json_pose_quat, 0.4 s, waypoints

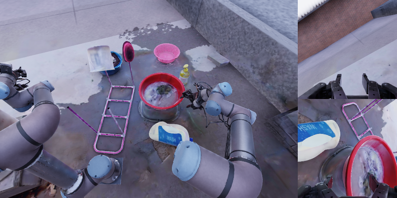R 415 -209 363, 24 54 -81, 58 58 57, 77. L 539 889 596, 84 45 -32, 25 -82 -52, 48. Camera -109 18 1215, 54 2 -84, 0 -100 -3
{"right": {"position": [0.415, -0.209, 0.363], "rotation": [0.019, 0.333, 0.890, 0.311], "gripper": 0.077}, "left": {"position": [0.539, 0.889, 0.596], "rotation": [0.298, -0.810, 0.034, -0.504], "gripper": 0.048}}

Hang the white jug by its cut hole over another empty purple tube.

{"right": {"position": [0.294, -0.312, 0.236], "rotation": [-0.179, 0.543, 0.736, 0.361]}}
